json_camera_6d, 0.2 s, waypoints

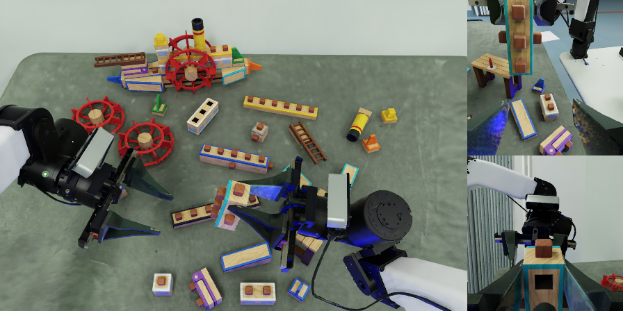R 6 58 506, -97 -25 -5, 17 -80 57, 31. L -111 87 543, 91 39 15, -23 76 -62, 56. Camera 708, 0 -58 -81
{"right": {"position": [0.006, 0.058, 0.506], "rotation": [0.184, -0.545, -0.818, 0.172, -0.802, 0.573], "gripper": 0.031}, "left": {"position": [-0.111, 0.087, 0.543], "rotation": [0.357, -0.523, -0.774, -0.226, 0.755, -0.615], "gripper": 0.056}}

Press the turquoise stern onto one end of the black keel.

{"right": {"position": [0.006, 0.060, 0.507], "rotation": [0.181, -0.550, -0.815, 0.172, -0.799, 0.577], "gripper": 0.000}, "left": {"position": [-0.109, 0.079, 0.545], "rotation": [0.276, -0.532, -0.800, -0.209, 0.779, -0.591], "gripper": 0.057}}
